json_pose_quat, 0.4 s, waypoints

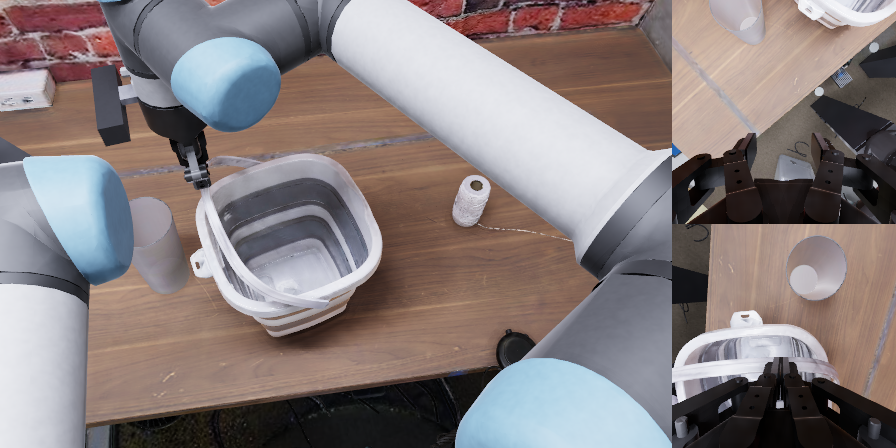R 493 209 299, 0 0 -100, 99 14 0, 1. L 333 381 351, 3 -4 -100, -66 -75 1, 50. Camera 22 110 875, 54 -9 -84, -16 -99 0
{"right": {"position": [0.493, 0.209, 0.299], "rotation": [0.001, -0.655, -0.756, 0.000], "gripper": 0.001}, "left": {"position": [0.333, 0.381, 0.351], "rotation": [0.012, 0.935, -0.355, 0.020], "gripper": 0.050}}

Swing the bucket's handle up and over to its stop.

{"right": {"position": [0.485, 0.238, 0.252], "rotation": [0.001, -0.655, -0.756, 0.001], "gripper": 0.000}}
